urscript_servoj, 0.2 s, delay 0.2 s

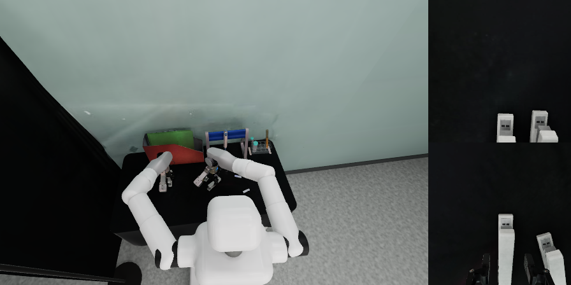R joints 91 -4 -121 -49 30 5 66, 470 45 73, -6 6 -100, 76 65 0, 44. L joints -90 36 123 -51 42 -60 -22, 520 341 56, 2 1 -100, -4 100 1, 20. Camera -119 52 1247, 62 -3 -79, -7 -100 -2
servoj([1.5829, -0.0716, -2.1198, -0.8494, 0.5158, 0.0938, 1.1433]) # right
rq_move(93) # right
servoj([-1.5705, 0.6362, 2.1517, -0.8869, 0.7391, -1.0393, -0.3869]) # left
rq_move(181) # left

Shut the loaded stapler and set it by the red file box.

rq_move(92) # right
servoj([-1.5638, 0.6075, 2.2090, -0.8571, 0.7574, -1.0231, -0.3061]) # left
rq_move(131) # left
